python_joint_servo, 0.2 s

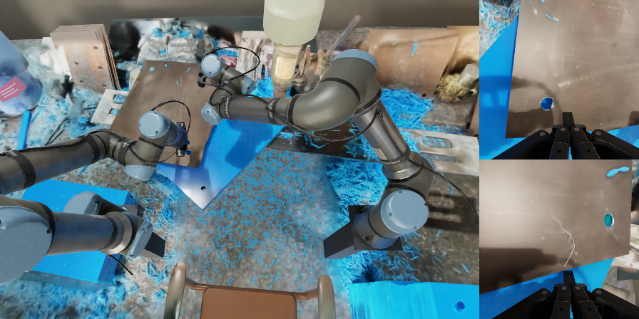R joints -31 -138 -72 -51 64 -22, 625 75 38, 46 -9 -88, 87 -17 47, 1. L joints -115 -77 -146 -26 94 -114, 298 216 106, 37 -5 -93, 93 2 37, 1. Camera -228 -15 1005, 45 2 -89, 1 -100 -2
right.servo_j([-0.543, -2.415, -1.257, -0.889, 1.122, -0.386])
right.gripper.move(0.001)
left.servo_j([-2.005, -1.339, -2.550, -0.456, 1.646, -1.992])
left.gripper.move(0.001)

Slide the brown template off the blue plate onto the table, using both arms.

right.servo_j([-0.543, -2.414, -1.258, -0.889, 1.122, -0.386])
right.gripper.move(0.000)
left.servo_j([-2.219, -1.421, -2.519, -0.416, 1.716, -2.043])
left.gripper.move(0.000)
